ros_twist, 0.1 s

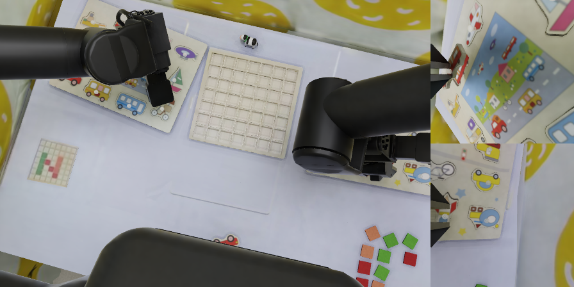R 314 -298 78, 8 -62 -78, -99 -13 0, 16. L 455 288 68, 38 47 -80, -58 79 20, 7. Camera 149 20 821, 15 4 -99, 26 -97 0

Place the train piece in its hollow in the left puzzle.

right_twist: {linear: {x: 0.000, y: 0.000, z: 0.000}, angular: {x: 0.00, y: 0.00, z: 0.00}}
right_gripper: {position: 0.017}
left_twist: {linear: {x: 0.074, y: 0.083, z: -0.064}, angular: {x: 0.05, y: -0.25, z: 0.24}}
left_gripper: {position: 0.000}
